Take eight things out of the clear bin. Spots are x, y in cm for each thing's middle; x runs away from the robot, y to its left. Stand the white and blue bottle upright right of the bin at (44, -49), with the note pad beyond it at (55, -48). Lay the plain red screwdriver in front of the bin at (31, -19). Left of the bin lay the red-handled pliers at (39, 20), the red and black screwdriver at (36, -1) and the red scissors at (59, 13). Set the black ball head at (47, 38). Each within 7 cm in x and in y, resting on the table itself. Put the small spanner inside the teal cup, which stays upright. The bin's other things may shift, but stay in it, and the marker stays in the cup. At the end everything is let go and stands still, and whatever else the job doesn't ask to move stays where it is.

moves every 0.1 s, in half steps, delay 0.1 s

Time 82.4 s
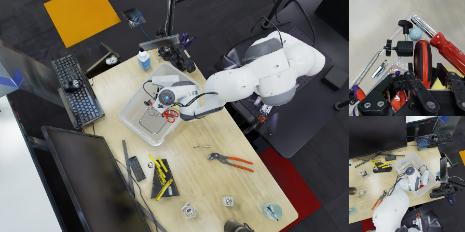C574 R490811370499592539600499506044e575670334

R496504504
R498504504
hold
R500502500500500500460
R500500500500500500460
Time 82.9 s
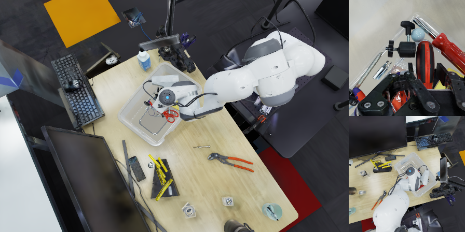C574 R489811370498592539600500506044e575671334

R500498498500500500460
R500498498500500500469
R500498498500500500469
R500498498500500500469
hold
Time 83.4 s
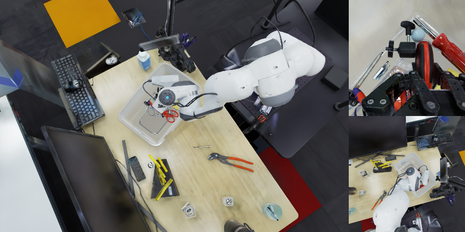C574 R489811370498592539600500507031e575671334

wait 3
R502484496
R502472492
R503444484
R507420478
R516390469
R522372461
R532360454
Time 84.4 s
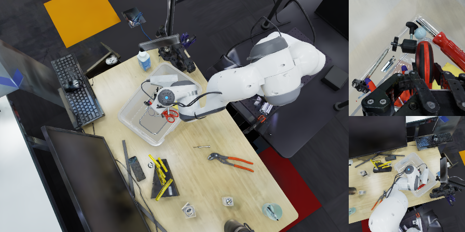C574 R488803367497592539600500508031e579667334

R541358450
R544368454
R546380460
R541410474
R537434488
